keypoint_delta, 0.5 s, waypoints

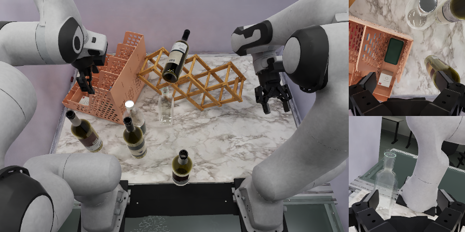R 384 692 418, 16 33 -93, -94 -23 -24, 84. L -280 620 493, 0 100 1, 2 1 -100, 85. Camera 935, 1 87 50, 100 -1 0

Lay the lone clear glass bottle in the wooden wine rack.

R506560434567449544581495494
